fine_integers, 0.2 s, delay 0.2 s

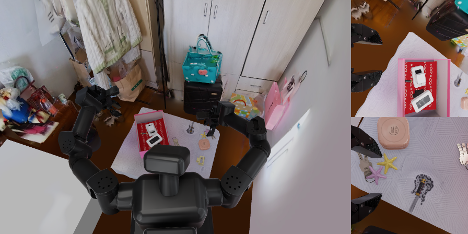R 513 -255 16, -3 20 -98, 100 9 -1, 51. L 587 316 170, 8 -42 -90, -98 -19 0, 25. Camera -184 -10 1304, 53 -2 -84, -3 -100 1
51291,-25451,1591,-20060,-22040,-1976,5083,58702,31556,16998,21759,-17995,4916,2535

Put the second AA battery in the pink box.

51263,-25337,1687,-20076,-22086,-2069,5750,58698,31554,16996,21767,-17992,4924,2630
